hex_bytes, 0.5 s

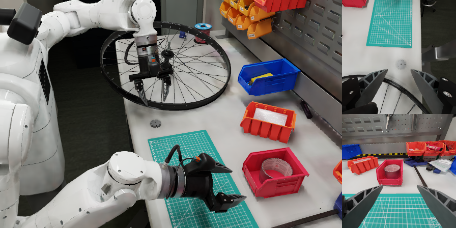R 157 581 480, 90 34 25, 26 2 -97, 79. L -56 566 837, 12 93 -35, -96 1 -29, 56. Camera 653, 0 60 80, 100 0 0

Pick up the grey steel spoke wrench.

8008008008008008000007E284C7F67957B886E4EB
